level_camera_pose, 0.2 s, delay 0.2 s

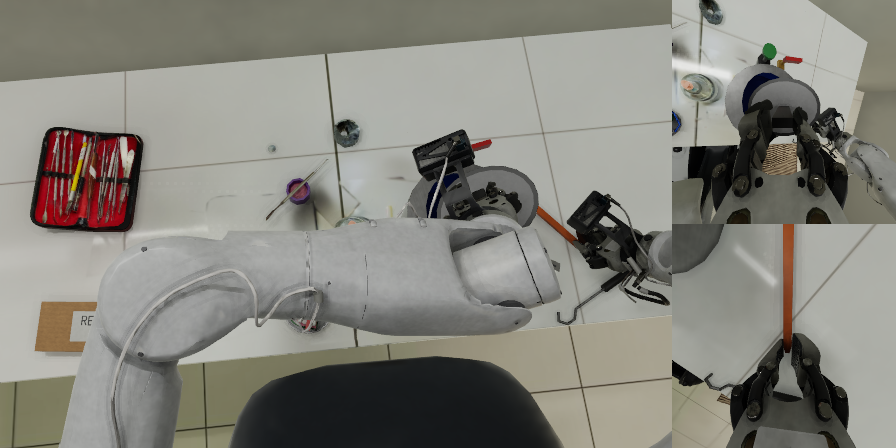R 454 975 224, -37 87 34, 69 1 73, 10. L 201 724 232, 16 78 60, 88 -39 27, 25. Camera 993, 0 97 26, 100 0 0
R613744306463587534569501573010 L550681308516578560588461527025

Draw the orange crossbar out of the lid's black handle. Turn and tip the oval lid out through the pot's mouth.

R613744306463587534569501573000 L550679309513578561589464527000
